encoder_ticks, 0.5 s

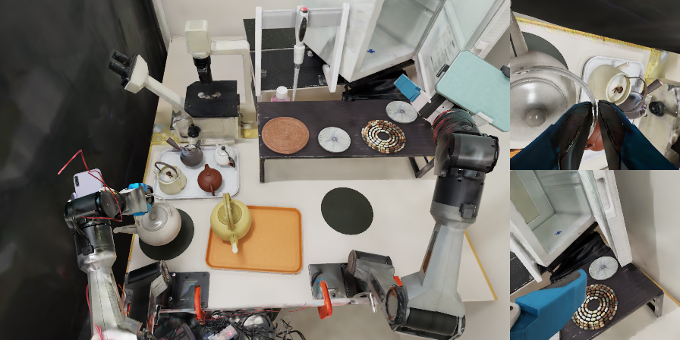R joints -14 53 -86 -11 59 165, 304 -394 439, 84 -38 -39, -50 -82 -28, 110. L joints 20 42 -48 -4 66 57, 221 306 175, 54 7 -84, 83 13 54, 5. Camera -182 11 905, 54 -2 -84, -5 -100 -1
1887,2653,1071,1920,2719,3920,110,2278,2528,1500,2008,2799,2693,5

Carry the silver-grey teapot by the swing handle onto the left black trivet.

1887,2653,1071,1920,2719,3920,110,2278,2535,1506,2007,2794,2691,0
